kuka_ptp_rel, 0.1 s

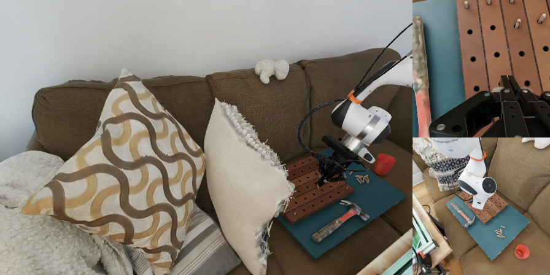R joints -34 54 19 -125 42 159 32, 430 -24 133, -1 53 -85, 99 -8 -6, 4. Camera 1 733 880, 70 -37 -60, -43 -90 5

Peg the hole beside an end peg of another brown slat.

PTP_REL {A1 -1.75, A2 1.57, A3 1.61, A4 0.38, A5 0.01, A6 -1.12, A7 -1.22}
GRIP(0.2)
